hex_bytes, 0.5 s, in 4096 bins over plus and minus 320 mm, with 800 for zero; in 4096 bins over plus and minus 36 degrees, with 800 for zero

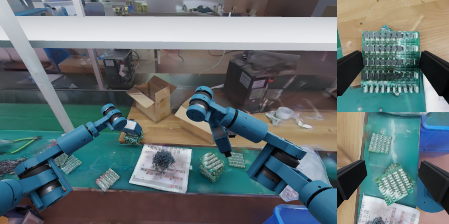R 240 551 426, 44 90 1, 1 0 -100, 72. L -202 676 620, 13 90 41, 96 -1 -29, 72. Base. Camera 746, 0 64 77, 100 0 0

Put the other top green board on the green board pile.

8008008008008008000008387FC7888057F6809000800800800
